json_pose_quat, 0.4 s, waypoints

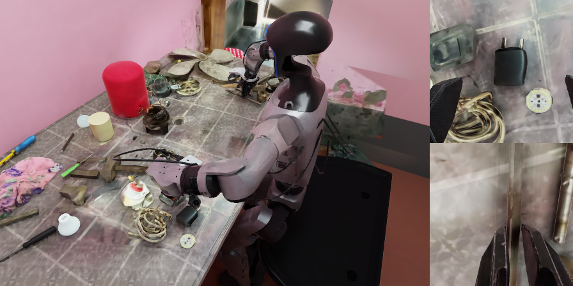R 263 -358 24, 17 -3 -99, -19 -98 -1, 11. L 188 268 102, -7 -34 -94, -98 19 0, 81. Camera -98 658 769, 32 -65 -69, -89 -45 0
{"right": {"position": [0.263, -0.358, 0.024], "rotation": [0.006, 0.992, -0.098, 0.085], "gripper": 0.011}, "left": {"position": [0.188, 0.268, 0.102], "rotation": [0.135, 0.627, -0.759, 0.109], "gripper": 0.081}}

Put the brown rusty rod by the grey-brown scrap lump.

{"right": {"position": [0.265, -0.358, 0.015], "rotation": [0.006, 0.991, -0.098, 0.086], "gripper": 0.024}, "left": {"rotation": [0.134, 0.628, -0.759, 0.109], "gripper": 0.082}}
